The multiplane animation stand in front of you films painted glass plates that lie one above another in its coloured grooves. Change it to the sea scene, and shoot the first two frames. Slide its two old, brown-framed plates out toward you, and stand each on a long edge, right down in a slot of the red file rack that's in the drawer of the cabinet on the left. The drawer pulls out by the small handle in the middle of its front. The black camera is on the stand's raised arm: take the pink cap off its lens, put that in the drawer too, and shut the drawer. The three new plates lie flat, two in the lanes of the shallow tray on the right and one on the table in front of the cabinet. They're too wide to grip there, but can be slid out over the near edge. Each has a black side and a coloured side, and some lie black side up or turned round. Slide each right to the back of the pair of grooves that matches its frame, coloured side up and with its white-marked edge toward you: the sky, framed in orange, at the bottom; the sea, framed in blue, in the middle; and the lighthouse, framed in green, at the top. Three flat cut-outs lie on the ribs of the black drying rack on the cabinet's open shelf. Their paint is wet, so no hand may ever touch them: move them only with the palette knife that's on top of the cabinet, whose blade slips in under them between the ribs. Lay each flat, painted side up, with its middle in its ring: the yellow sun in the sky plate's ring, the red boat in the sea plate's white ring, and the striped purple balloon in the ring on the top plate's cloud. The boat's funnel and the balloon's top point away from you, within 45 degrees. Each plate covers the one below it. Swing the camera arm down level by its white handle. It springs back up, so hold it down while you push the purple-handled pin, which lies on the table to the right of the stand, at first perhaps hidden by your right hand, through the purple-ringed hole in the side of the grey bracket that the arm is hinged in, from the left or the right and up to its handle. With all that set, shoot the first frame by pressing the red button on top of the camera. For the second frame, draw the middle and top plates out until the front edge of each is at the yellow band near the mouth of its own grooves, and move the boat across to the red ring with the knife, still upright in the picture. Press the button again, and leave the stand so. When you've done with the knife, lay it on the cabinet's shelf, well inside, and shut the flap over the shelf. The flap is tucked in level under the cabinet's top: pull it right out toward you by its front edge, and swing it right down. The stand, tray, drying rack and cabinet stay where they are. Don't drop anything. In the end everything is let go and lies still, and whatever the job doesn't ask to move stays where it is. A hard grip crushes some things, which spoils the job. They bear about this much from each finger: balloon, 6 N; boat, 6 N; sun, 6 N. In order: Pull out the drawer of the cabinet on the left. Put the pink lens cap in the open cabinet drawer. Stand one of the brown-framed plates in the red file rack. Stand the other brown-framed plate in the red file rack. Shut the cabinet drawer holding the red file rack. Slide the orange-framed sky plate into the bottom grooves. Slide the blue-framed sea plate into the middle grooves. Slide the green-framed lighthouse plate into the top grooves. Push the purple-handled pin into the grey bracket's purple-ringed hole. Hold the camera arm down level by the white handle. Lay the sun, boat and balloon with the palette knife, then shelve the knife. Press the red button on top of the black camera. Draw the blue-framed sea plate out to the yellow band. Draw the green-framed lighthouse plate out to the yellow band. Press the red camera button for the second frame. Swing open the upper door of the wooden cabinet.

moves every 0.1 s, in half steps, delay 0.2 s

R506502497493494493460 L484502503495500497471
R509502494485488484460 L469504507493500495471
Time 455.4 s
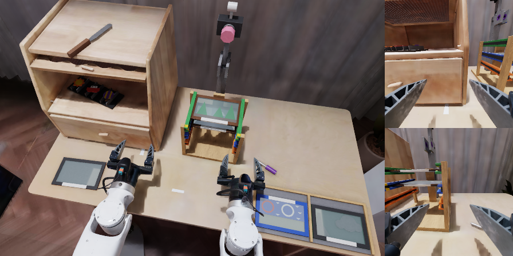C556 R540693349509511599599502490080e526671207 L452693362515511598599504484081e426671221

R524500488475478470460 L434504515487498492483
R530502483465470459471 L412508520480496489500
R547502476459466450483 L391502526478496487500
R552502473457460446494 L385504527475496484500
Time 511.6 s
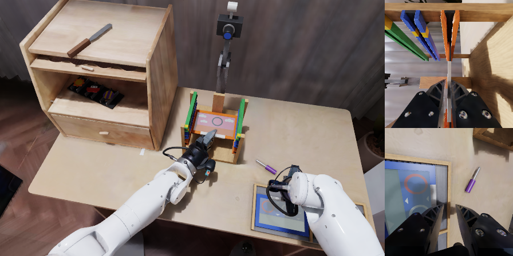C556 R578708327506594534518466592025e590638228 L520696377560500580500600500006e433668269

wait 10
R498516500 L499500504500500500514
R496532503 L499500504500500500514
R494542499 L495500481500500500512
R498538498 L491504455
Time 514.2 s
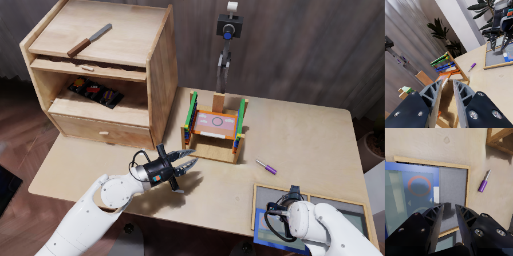C556 R574708311506591542518458589024e594624213 L499678341590510542532549419019e401667247

R492504465518494501500 L447476462443532459500
R495502466523496502500 L450476468442534457500
R490502451533494505500 L452480469444534456500
R490500441545490505500 L453484473448532456500
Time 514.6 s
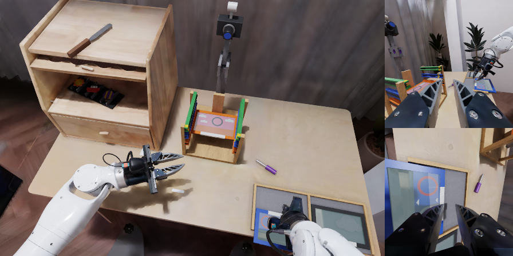C556 R572707305502580560514441579024e590619198 L489669330598487513513496401019e397665249

R489508423549490504500 L462488478458526464500
R491510420551488504500 L471492482465522471500
R489518421551486502500e435518438 L481494485474516480500
R491522422549486500500e445538462 L488500490482510489500
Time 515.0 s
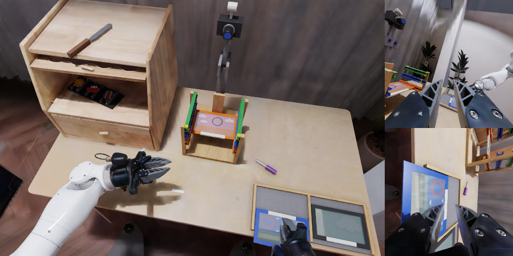C556 R569705295494554584509417555024e579622181 L482665326594466502491469405019e398665252

R490522429551486500500 L495502495491506495500e485492510
R491520435550484498500 L500504498e482490513
R494538452542486497500 L502506500
R499550472534488496500 L502506500
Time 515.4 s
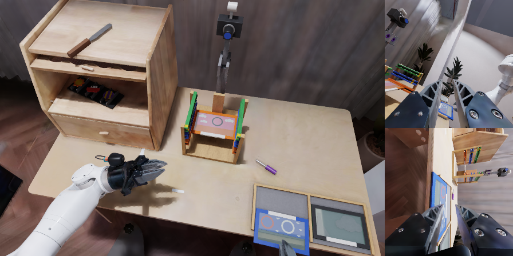C556 R566708280481514597503401515024e569633177 L480664325592461500484463409019e398665254

R501546494522494496500
R505542505512498498500
R501522506506498499500 Le487492506
R501510504 Le487492506
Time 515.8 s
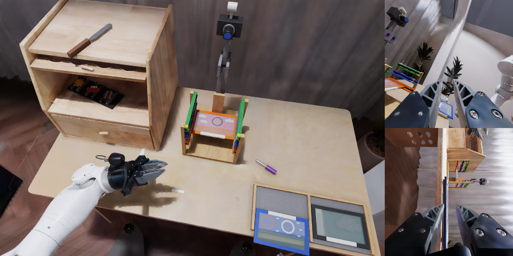C556 R566716278477500597500400500024e566644183 L480665325592461501485462409019e396664255

hold
hold
hold
hold
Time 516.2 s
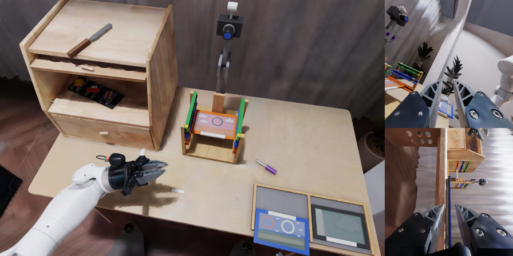C556 R567716278477500597500400500024e565647184 L480665325592461500485462409019e396664255

R503498520500502500500
R504498540500506500500
R508494549
R509496545
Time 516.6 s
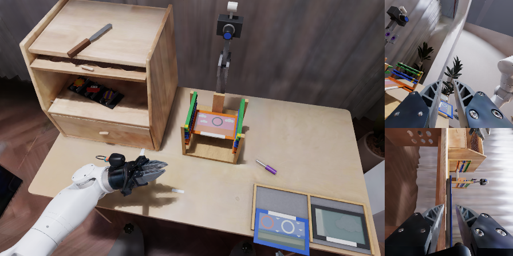C556 R567717281478501598500400501024e565647185 L480665325592461501485462409019e395664255

R508496525502500500477
R503498508502500500477
R502502500500500500489
R500500502500500500495
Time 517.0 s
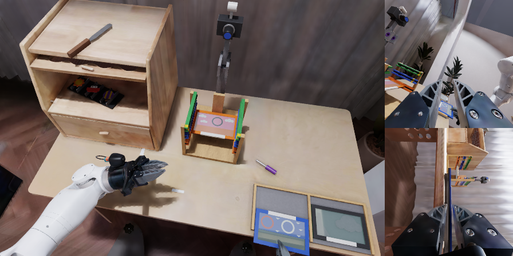C556 R568716287479500598500400500006e565649187 L480665325592461501485462409019e395664255

R500500500500500500495
R500500500500500500495
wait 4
R500480500
R500458500
R487438510495494509495
R471430519489486518495
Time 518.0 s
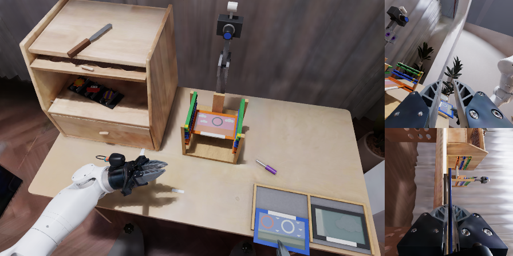C556 R567711287478501598501400501006e568644185 L480665325592461501485462409019e395664255

R443420536481474533495
R423420547475468545495
R410412555472462549495
R406412556470460552495
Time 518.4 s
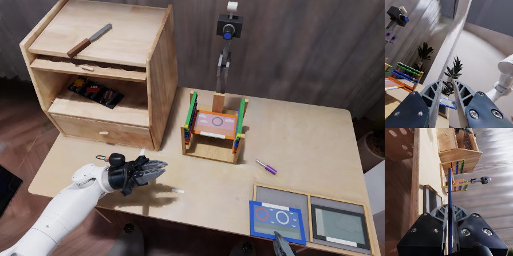C556 R558699294464508593522404517006e576634185 L480665325592461501485462409019e395664255

R413418553472462551495
R422430545472464549495
R433444539471466545495
R439452534473468543495
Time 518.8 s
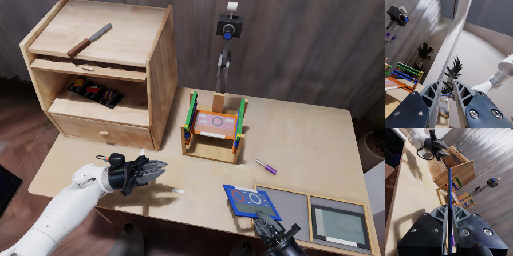C556 R540683305435508576549429550006e589624198 L480665325592461501485462409019e395664255

R450462526474472539495
R459466525476476536495
R465470524475478534495
R467472524477478534495
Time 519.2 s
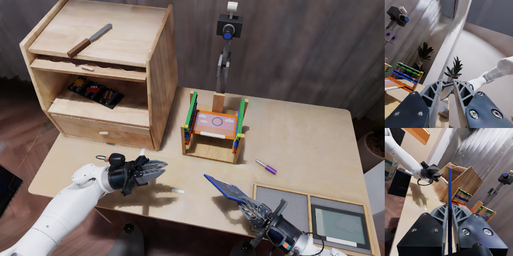C556 R530676310422502562554454570006e594623210 L480665325592461501485462409019e395664255

R467476524474476539495
R467476524470476541495
R464474526465472548495
R460472529458466555495e455588548
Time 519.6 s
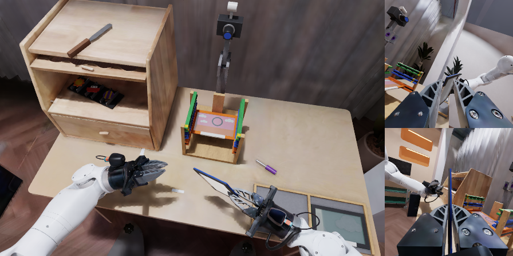C556 R522671314412488546547492588006e590635218 L480665325592461501485462409019e395664255

R460474529460468555495
R464474530464472551495
R459484523473480535495
R455488520483488523495
